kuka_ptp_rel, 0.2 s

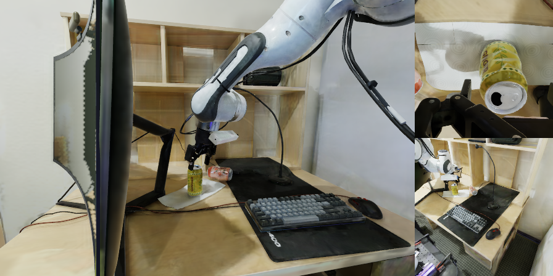R joints 14 38 14 -96 -7 146 -12, 664 330 127, 18 16 -97, -63 78 1, 88. Camera 17 399 355, 97 -16 -16, -16 -99 1

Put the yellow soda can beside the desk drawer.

PTP_REL {A1 0.59, A2 1.95, A3 -0.51, A4 1.28, A5 -0.06, A6 0.73, A7 -0.06}
GRIP(87.4)
